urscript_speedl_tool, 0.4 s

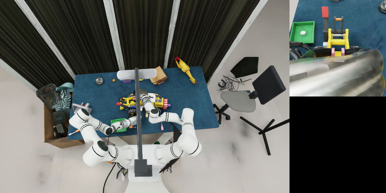R -88 1200 596, -72 70 -6, -8 0 100, 24, tips -6 91 121, -20 114 148, -18 82 83, -33 77 73, -53 77 67. L -99 1309 501, -24 70 67, 96 27 6, 24, tips -5 94 135, 14 115 159, 19 77 104, 39 77 99, 54 76 80. Camera 1356, 0 89 45, 100 0 0

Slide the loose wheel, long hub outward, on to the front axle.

speedl(in_tool([0.000, 0.000, 0.000, 0.00, 0.00, 0.00]), a=5) # right
rq_move(255) # right
set_thumb([0.000, 0.000, 0.000]) # right
set_index([0.000, 0.000, 0.000]) # right
set_middle([0.000, 0.000, 0.000]) # right
set_ring([0.000, 0.000, 0.000]) # right
set_little([0.000, 0.000, 0.000]) # right
speedl(in_tool([0.011, -0.001, 0.012, 0.00, 0.00, 0.00]), a=5) # left
rq_move(255) # left
set_thumb([0.000, 0.000, 0.000]) # left
set_index([0.000, 0.000, 0.000]) # left
set_middle([0.000, 0.000, 0.000]) # left
set_ring([0.000, 0.000, 0.000]) # left
set_little([0.000, 0.000, 0.000]) # left
